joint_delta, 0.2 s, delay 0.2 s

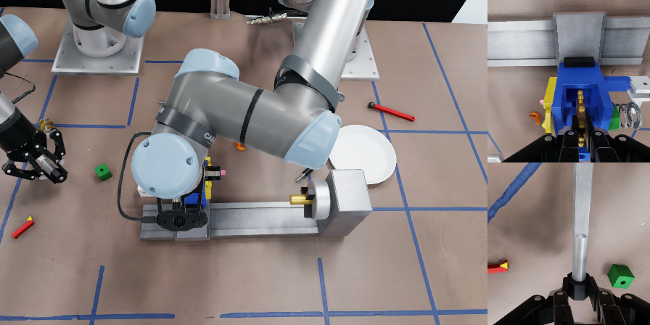R joints 62 -83 130 -141 -66 104, 496 -367 67, 23 32 -92, -75 66 5, 27. L joints -113 -133 -55 -105 80 -22, 542 -55 155, -42 -1 -91, 2 -100 0, 10. Camera 869 17 792, -49 6 -87, 2 100 5

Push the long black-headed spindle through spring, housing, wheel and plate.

R501476553377520777473 L500500499501500500490
